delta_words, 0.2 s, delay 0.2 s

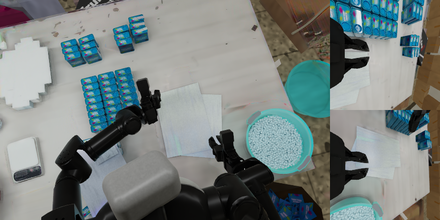R 235 1205 119, -12 84 53, 98 0 21, 19. L -63 1209 347, 2 81 59, 97 -16 19, 19. Camera 1335, 0 98 21, 100 0 0

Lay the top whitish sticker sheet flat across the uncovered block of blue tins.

R right 5 down 22 tipaway 1 open 12 L right 7 down 24 near 3 cw 1 open 13
